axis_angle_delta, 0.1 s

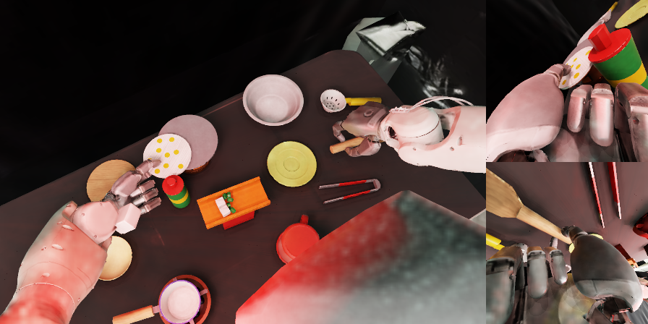R 403 -340 41, 2 6 -100, -98 18 -1, 17, tips -42 -84 195, -38 -107 195, -23 -78 100, -3 -80 92, 15 -86 82. L 567 89 95, 20 -98 9, 9 -7 -99, 18, tips -40 87 192, -40 112 193, -19 78 98, 0 79 92, 19 85 82. Camera 203 79 817, 34 -20 -92, -51 -86 0

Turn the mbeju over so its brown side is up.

right position: 0.0 0.0 0.0; gripper: 0.0; thumb: 0.0 0.0 0.0; index: 0.0 0.0 0.0; middle: 0.0 0.0 0.0
left gripper: 3.4; thumb: -0.3 -0.5 0.2; index: -0.3 0.7 0.3; middle: 0.0 0.0 0.0; ring: 0.0 0.0 0.0
